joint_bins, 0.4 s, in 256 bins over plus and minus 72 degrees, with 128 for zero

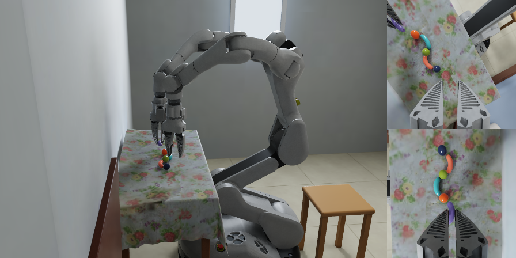R joints 38 -19 -133 -79 60 -35 45, 570 -94 58, 4 8 -100, 100 -1 4, 19. L joints -52 36 140 -101 -32 14 -57, 500 183 105, 0 0 -100, -87 50 0, 46. Camera 573 1787 811, -9 -93 -34, -100 10 0

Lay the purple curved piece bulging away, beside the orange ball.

127 128 128 128 128 128 127 27 128 128 128 128 128 128 128 102
